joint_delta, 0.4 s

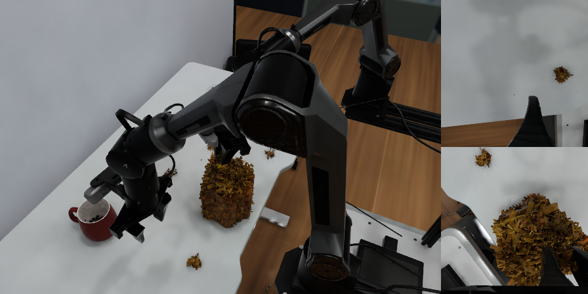R joints 61 127 -99 -1 55 4, 274 119 202, 13 19 -97, 83 -56 0, 22. L joints 8 104 -59 0 48 14, 325 354 201, 0 1 -100, -13 -99 -1, 51. Camera 39 618 780, 31 -64 -71, -90 -43 0

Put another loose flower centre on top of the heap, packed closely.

R500546481501501485482 L500500500499500500501
